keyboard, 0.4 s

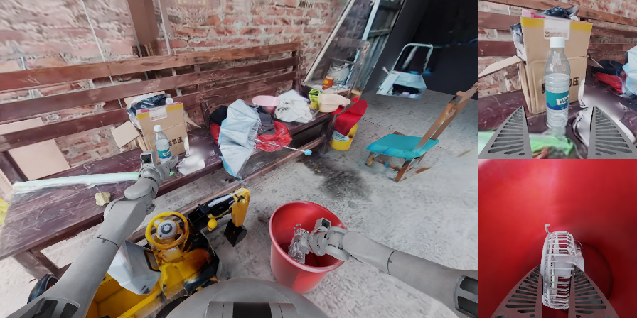R 294 856 493, -6 87 49, 89 27 -37, 52. L -351 524 708, -17 26 95, 98 -1 18, 119. Base. Camera 1059, 0 59 80, 100 0 0

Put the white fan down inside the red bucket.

R> a1 f3 w1 x40 L> f1
